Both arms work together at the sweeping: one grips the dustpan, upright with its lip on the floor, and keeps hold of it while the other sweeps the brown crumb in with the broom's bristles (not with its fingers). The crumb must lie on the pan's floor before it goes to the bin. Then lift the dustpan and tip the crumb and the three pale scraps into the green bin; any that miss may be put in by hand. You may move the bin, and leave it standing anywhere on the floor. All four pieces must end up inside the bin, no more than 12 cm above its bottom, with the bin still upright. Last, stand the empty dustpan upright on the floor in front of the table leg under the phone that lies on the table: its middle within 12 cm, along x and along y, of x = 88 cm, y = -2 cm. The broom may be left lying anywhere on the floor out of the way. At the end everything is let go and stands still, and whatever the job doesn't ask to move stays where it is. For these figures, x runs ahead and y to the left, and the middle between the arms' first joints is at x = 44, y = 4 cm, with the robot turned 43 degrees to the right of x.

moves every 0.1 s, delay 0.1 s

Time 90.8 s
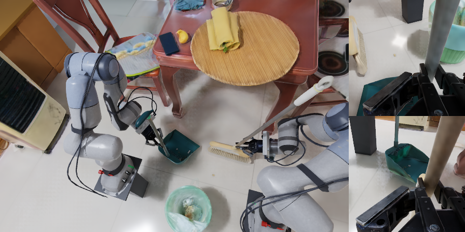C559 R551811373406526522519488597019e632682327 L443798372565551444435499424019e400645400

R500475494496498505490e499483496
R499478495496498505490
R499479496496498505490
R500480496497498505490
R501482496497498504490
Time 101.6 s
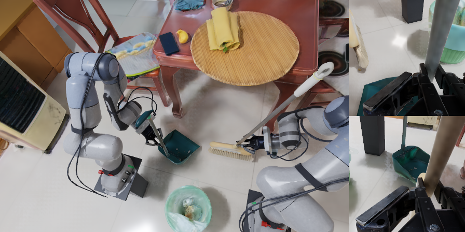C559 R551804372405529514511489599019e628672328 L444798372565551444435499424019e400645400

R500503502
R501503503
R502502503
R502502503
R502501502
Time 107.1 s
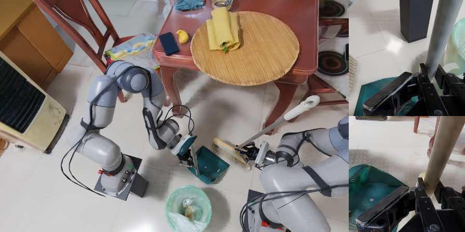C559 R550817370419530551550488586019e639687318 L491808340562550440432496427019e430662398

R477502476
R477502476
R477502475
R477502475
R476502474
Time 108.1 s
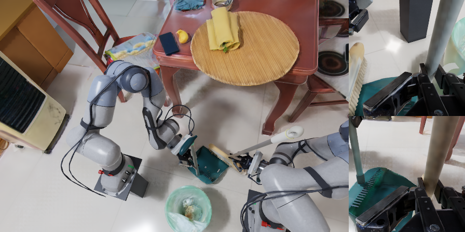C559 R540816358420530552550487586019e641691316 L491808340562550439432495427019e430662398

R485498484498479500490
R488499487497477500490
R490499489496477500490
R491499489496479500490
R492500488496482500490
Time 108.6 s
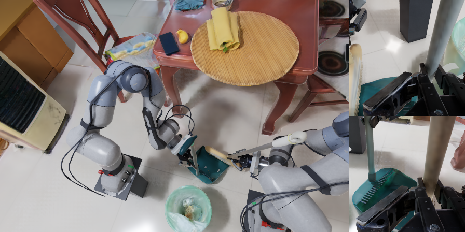C559 R537816357412529537534485593019e637688322 L491808340562550439432495427019e430662398

R496498492496487500490
R501496497497492501490
R505487503497494501490
R507478507498496501490
R512474511498500501490
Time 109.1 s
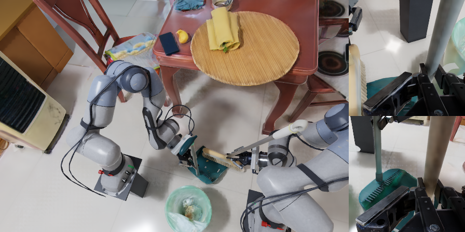C559 R536814358409530528525486596019e632684328 L491808340562550439432495427019e430662398

R516471514498503501490
R520472516497509501490
R524475518497514501490
R526478518497518501490
R526480518498519501490
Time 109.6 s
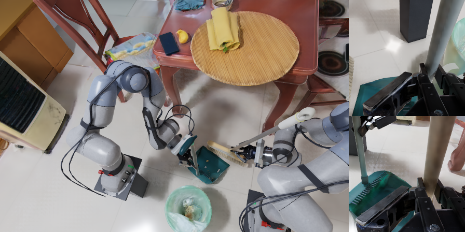C559 R544808367412530537534487593019e633677324 L491808340562550439432495427019e430662398

R521483513499515501490
R515485509500511500490
R506489504500506500490
R500491500
R496492497
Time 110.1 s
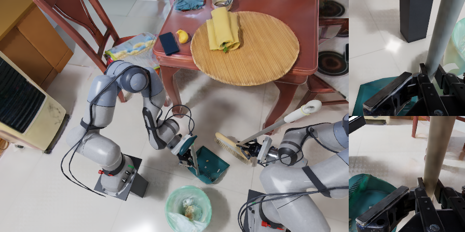C559 R552805373420529552551489585019e637675317 L491808340562550439432495427019e430662398

R495492496
R495493496
R495493496
R497494497
R499496497
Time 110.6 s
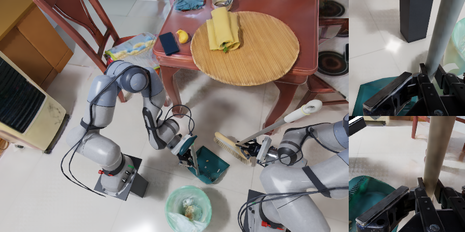C559 R551804372419529552551489585019e637675317 L491808340562550439432495427019e430662398

R501498498
R502499499
hold
hold
R499501501
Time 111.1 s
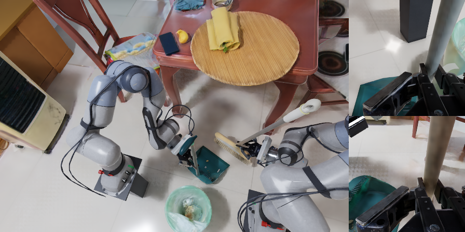C559 R551803371420530551551489586019e637673315 L491808340562550439432495427019e430662398

R499501501
R499502501
R499502501
R499502501
R499502501
R506500501499502502490
R514499501497505504490
R530496501494511508490
R544494501490516512490
R556491501488520516490
R562489500488521517490
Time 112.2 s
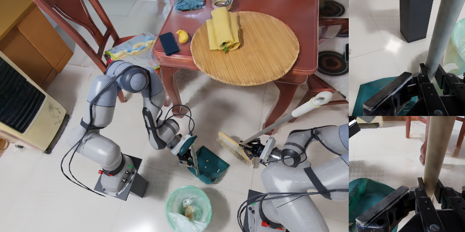C559 R558802372423528557559496581019e639673312 L491808340562550439432495427019e430662398

R562488499487521517490
R561488499487520517490
R558488498487519517490
R557488498488519517490
R557489498488520517490
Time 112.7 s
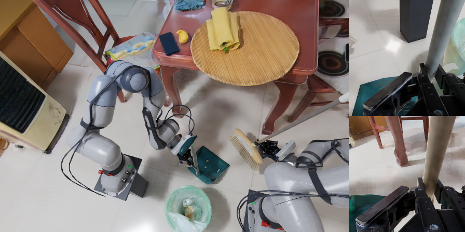C559 R580800372437525573577519560019e643670300 L491808340562550439432495427019e430662398

R559489498488520517490e497483485
R559489497488521518490e496482486
R560489496489520518490
R559491493489520518490 L499493500
R559493490489521518490 L499485499
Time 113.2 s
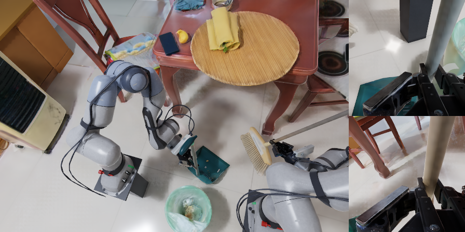C559 R600797371453525584584542535019e643665292 L491808340562550439432495427019e430662398

R557498484489521518490 L499473504500502500490
R555502478490521518490 L499460509500503500490
R553506473490521518490 L498447518500505500490
R552508470490522518490 L498435524501507499490
R551508470491522518490 L496432534502510498490
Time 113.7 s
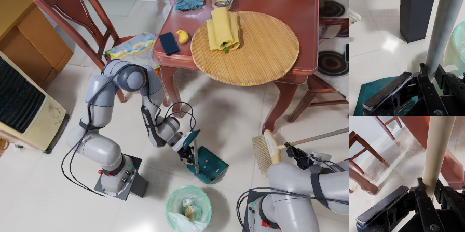C559 R620798364471530591579561505019e643662285 L492804344560550437432491427019e427658397

R551507470491522517490 L495432541503513497490
R551507469491522517490 L492431541502515497490
R551507469491522517490 L489431538500517497490
R551507468491522517490 L488430530499519497490
R550508467491522516490 L488428522499521497490
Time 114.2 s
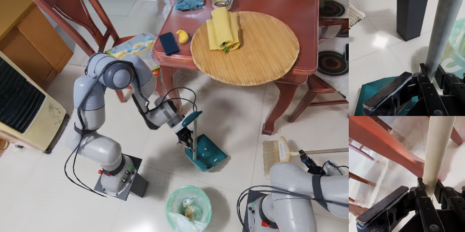C559 R637802353491537593563574477019e643661278 L490788362548553431422490438019e419643390

R550509466491522516490e495490497 L487424506499522497490
R549510465491522516490e495490499 L484420493499522498490
R548517466492521518490 L482418479499522498490
R546523468493520519490 L479418470499521499490
R537543476497515523490 L479419463499521499490
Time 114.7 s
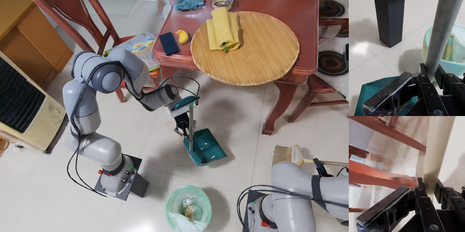C559 R652806341509546588538580454019e642660275 L487768366531552420410489458019e414633380

R528561483501510525490 L477421458500521499490
R517581490506505527490 L476423455500522500490
R506599494508501528490 L474425454501522500490
R499600497508500526490 L469429453501524500490
R496596497505499524490 L465433453501526500490
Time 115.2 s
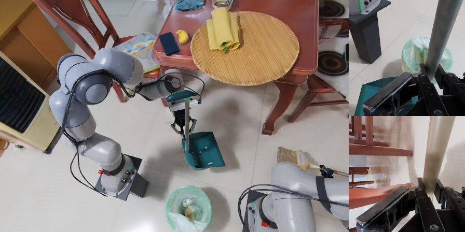C559 R662823336507547588507588452019e647673273 L483746356511551415403487479019e409624365

R494579497503498519490 L460444454500529501490
R496562497500497516490 L457453456500530501490
R497549496498496514490 L455464459499531501490
R497542495496495513490 L455471462498531501490
R495541494492495513490 L453478464497532500490
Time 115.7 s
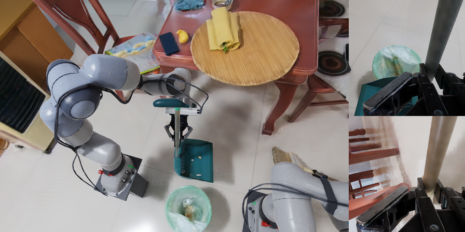C559 R662846337502545589487589456019e651698274 L471733343482552417402483511019e406619353

R493543493489495513490 L452483465497533499490
R489548491484495515490 L451486465496533498490
R488551490481494516490 L449488465496532499490
R487555488477494516490 L448488467496530499490
R487556487475494515490 L448489470496528500490
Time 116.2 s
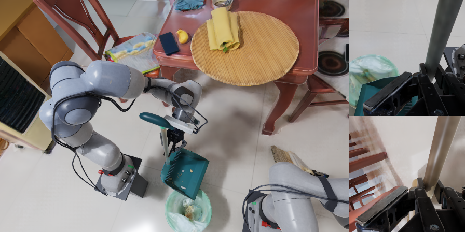C559 R663854338495556583471579445020e651701282 L457734332450551430414480547019e408619348

R488551487478494513490 L452487476497523499490
R489544487482494511490 L456486481497520499490
R491536485487495508490 L464485489497514499490
R493531483491496506490 L471484494497510499490
R493527482493496505490 L477483497497507499490
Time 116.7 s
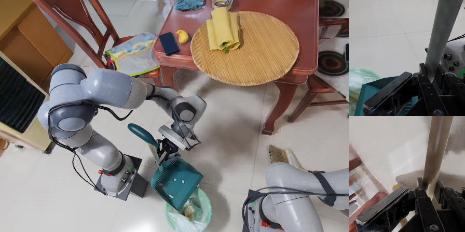C559 R662862339487567573466566433019e650703292 L449735326438550440424479561019e408618345

R494525482495497504490 L480483497496506499490
R494524482495497504490 L480483497496506499490
R494523483495497504490 L483485497497505499490
R495520485495497503490 L488488499499504498490
R497515489496498502490 L495492500501502498490
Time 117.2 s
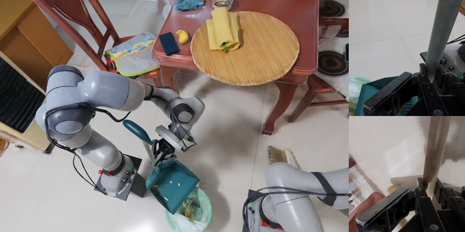C559 R661865337484569571465563431019e649705293 L444732325435547441427481566019e406618342

R498509494497499501490 L499495501
R499504498 L502497500
L503499500
R500497501 L503500499
R500495501 L503501498
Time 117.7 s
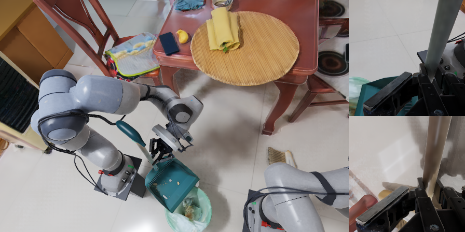C559 R660869334482571568465560428019e649708294 L443730326434550444428481567019e403617338

R501495501 L502501498
R500495501 L502501498
R500495501 L503501497
R500495501 L503501498
R500495501 L503501498
R500495501 L503501498
R500495501 L503501499
R500495501 L503500500
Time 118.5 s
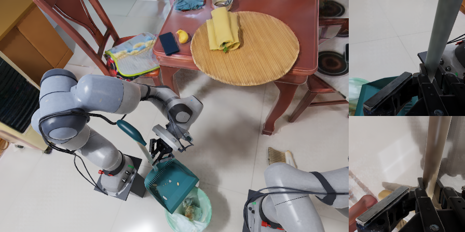C559 R660869334482571568465560428019e649708294 L442731325435549443428481567019e403617338

R500495501 L503500500
R500495501 L503500501
R500495501 L503499501
R500495501 L503500501
R500496501 L502500501
R500497501
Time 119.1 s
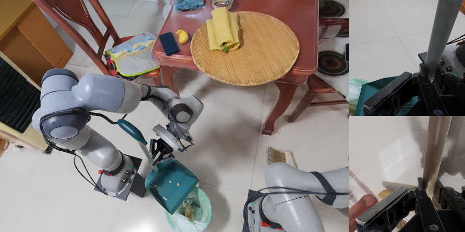C559 R660869334482571568465560428019e649708294 L443731325435549442428482567019e404617339

R500498501
hold
hold
R500500502
R500500502
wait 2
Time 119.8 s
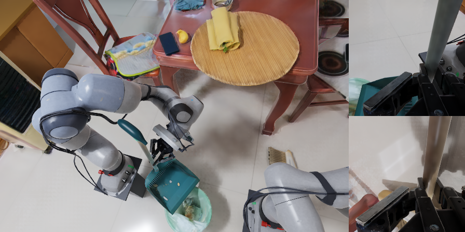C559 R660868334482571568465560428019e649707294 L443731325435549442428482567019e404617339

hold
hold
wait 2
R500501500501499500531 L506498497501500502490
R500501500501499500531 L511496493502500503490
R500501500500499500531 L524492484505499507490
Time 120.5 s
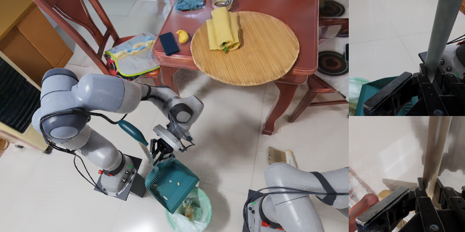C559 R660868335482570569465561429024e649707294 L444731325435549442427481566019e404617339

R500502498500499500520 L534488476507499510490
R500502497499499500507 L541485470508499513490
R499503497 L544483467508499515490
R501495492 L544483466507498517490
R503488487 L544484466507498518490
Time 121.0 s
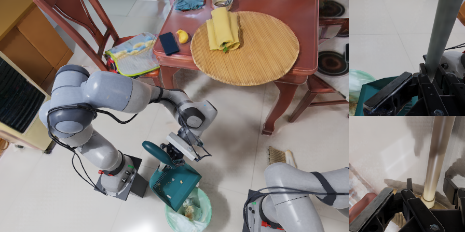C559 R660867335482570569465561429050e649706293 L455728317432549446428464559019e411619344

R505471477 L543487467507498518490
R506454469 L543489468507499518490
R505437469 L543492470507499518490
R503425472 L543494472508500518490
R500418480 L543498475508500518490
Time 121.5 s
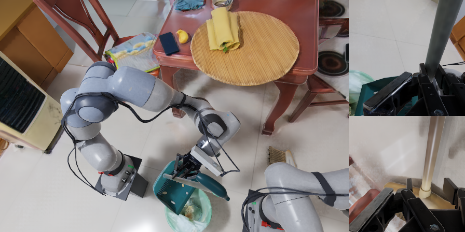C559 R664857327482570569466561429050e650697290 L471724303426541447433444549019e426628354

R496416486 L543502477509500518490
R494418491 L543506479509501518490
R493421493 L542508480510501517490
R493435494498502503500 L535507484508502514490
R494448495498502503500 L528506488507502512490
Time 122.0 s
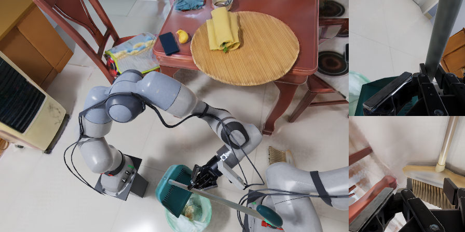C559 R665830322483570570468563429050e646672287 L487725292422531447444427539019e444642358

R494468496498502503500 L516503496505503507490
R495484498498501503500 L508500501503504504490
R496495499498501503500 L502498504502504502490
R498500500498501503500 L499496505503504501490
R499501500498501503500 L497496504503504501490
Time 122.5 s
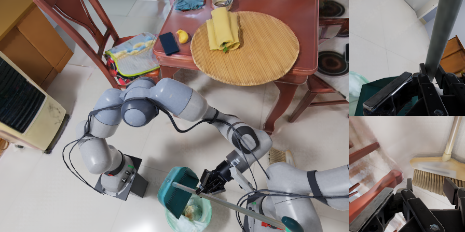C559 R664819321483570570468563429050e642660287 L493727289420527447450422537019e452651358

R501501500498501503500 L496497503503504501490
L497498502502503500490
R502501501 L498499500
R503500501
R504500501
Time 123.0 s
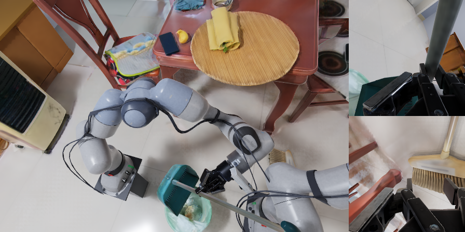C559 R663819321481570569465561429050e642660288 L492726290418528450451421537019e452651357

R504500500
R504500500
R503500499
hold
hold
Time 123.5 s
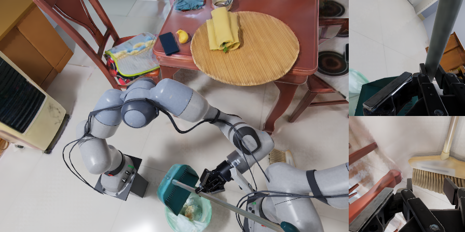C559 R664819321482571568465560428050e642660288 L492726290418528450451421536019e451650357

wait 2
L491498507498500497490
L482496513497500495490
L462491527493500488490
L444487539491499483490
L429485547490498478490
L420486550490496475490
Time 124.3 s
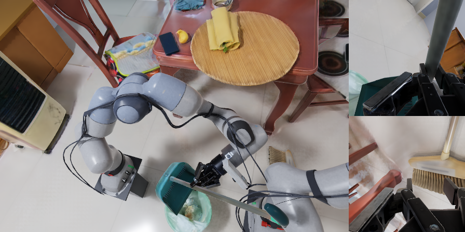C559 R664819321482570569465561428050e642660288 L486723298419530449446428544019e444643358

L416488547490495474490
L417490542490495475490
L431495530493495478490
L446499521495495481490
L467502508496496486490
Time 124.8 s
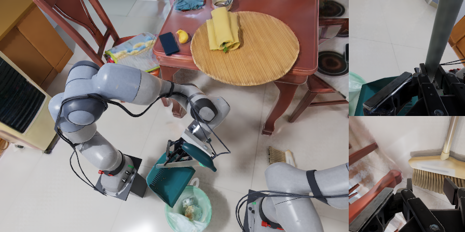C559 R664819320482570569465561429050e642660288 L460716318429541443430450551019e415621349

L483504500497497491490
L494505495497497494490
L500506494497497495490
L501506494496497496490
L502506495496498496490
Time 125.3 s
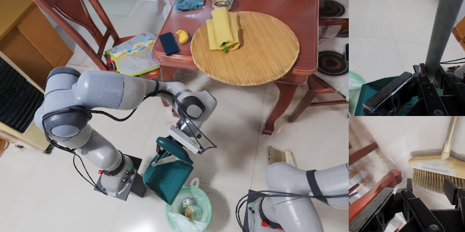C559 R664819321482570569465561429050e642660288 L454716320432545442426455550019e406618340

L500505497497498496490
L500503499499498497490
hold
hold
hold
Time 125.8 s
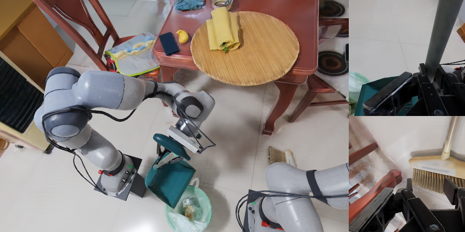C559 R664819321482570569465561429050e642660288 L454717319435545439424459550019e405618340

hold
hold
hold
hold
hold
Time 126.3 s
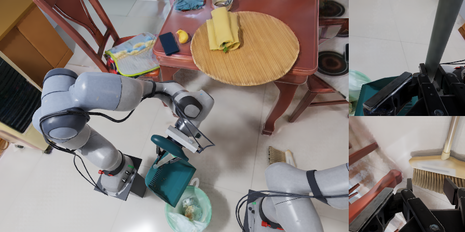C559 R664819321482570569465561429050e642660288 L454717319436547439423459549019e404617339

hold
L504502510500497499490
L507503521500492498490
L513505544501483495490
L516506563502475492490
L515512571503470490490
L512517571504467488490
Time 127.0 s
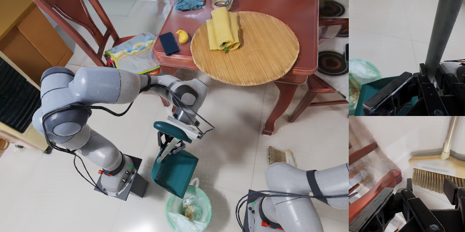C559 R663819321482570569465561429050e642660288 L458719331449551430414463535019e403617341

L509528563504467488490
L507537556505467489490
L507547553505467489490
L507553553505468489490
L508559556504468489490
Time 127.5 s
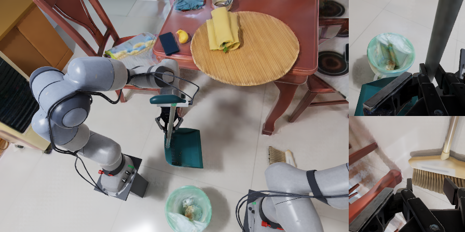C559 R664819321482570569465561429050e642660288 L464733359498561421403480487019e400617347

L509564559503468490490
L501575557500470490490
L493585554497473490490
L477592545494477492490
L466595538492480493490
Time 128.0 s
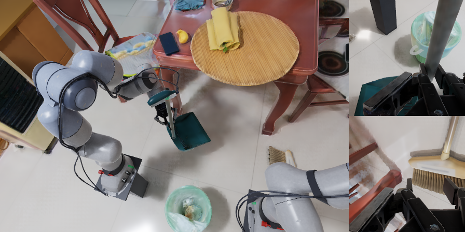C559 R664819321482570569465561429050e642661288 L463754379534564431412495452019e399620359

L456592532491481493490
L451588529491481492490
L457580526493482493490
L464575522494484493490
L479566514495489495490
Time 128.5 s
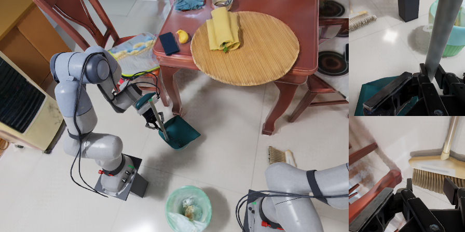C559 R664819321482570569465561429050e642661288 L443787392559555441430499429019e396636391

L491559507496494496490
L501547502497498498490
L506538499
L506530497
L506527495
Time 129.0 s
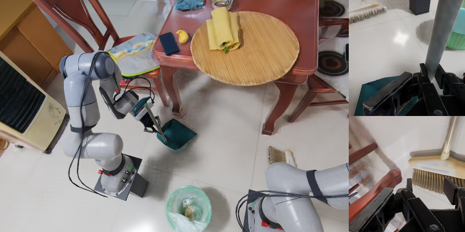C559 R664819321482570569465561429050e642661288 L439802396565552444435500424019e393650404

L505523494
L505522493
L505517492498502499540
L505514492498502499540
L505511491498502500540
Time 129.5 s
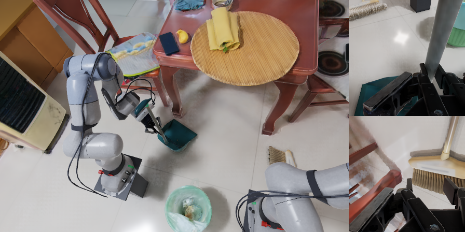C559 R664819321482570569465561429050e642661288 L439805396565552445435500424023e393654407

L505510491498502500532
L504510491498502500520
L504510491498501500508
L501506493
L498503496
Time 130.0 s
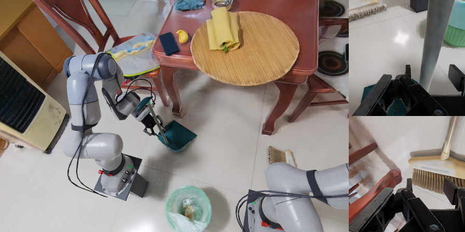C559 R664819321482570569465561429050e642661288 L440805396565552444435500424060e393654407

L491494502
L485485509
L479475513
L474467516
L472463515498502501500
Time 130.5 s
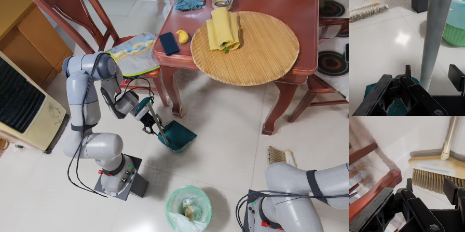C559 R664819321482570569465561429050e642661288 L438803399566551445435502424060e392653406

L472462514497502502500
L476468510496502502500
L480475505496502503500
L485484500496502503500
L489491496496502503500
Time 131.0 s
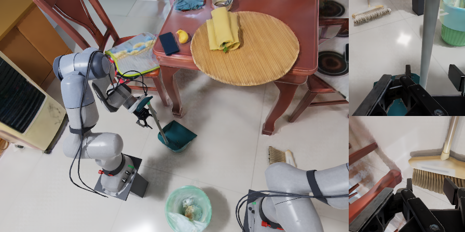C559 R664819321482570569465561429050e642661288 L431792407566551446435503424060e389646401

L491495493496502503500
L492496492496502503500
L492496492496502503500
L492496492496502503500
L493496494496501502500
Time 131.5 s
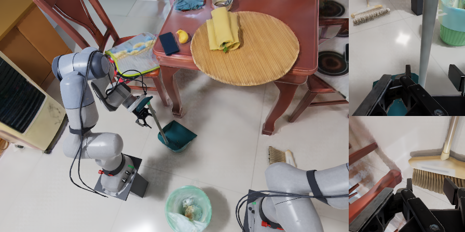C559 R664819321482570569465561429050e642661288 L430792406565552444434502425060e389645401

L495496496
L497497498
L499498500
hold
hold
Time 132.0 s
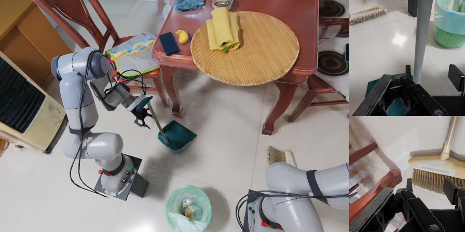C559 R664819321482570569465561429050e642661288 L429791405564551443434499425060e389645400

hold
hold
hold
hold
hold
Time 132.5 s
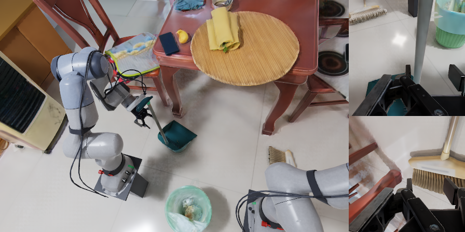C559 R664819321482570569465561429050e642661288 L429791405564551443434499425060e389645400

hold
hold
hold
hold
hold
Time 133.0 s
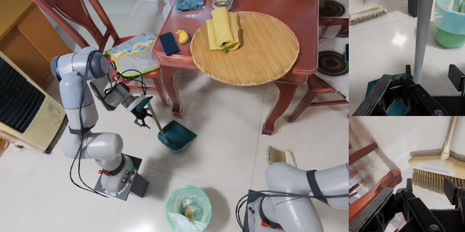C559 R664819321482570569465561429050e642661288 L429791405564551443434499425060e389645400

hold
hold
hold
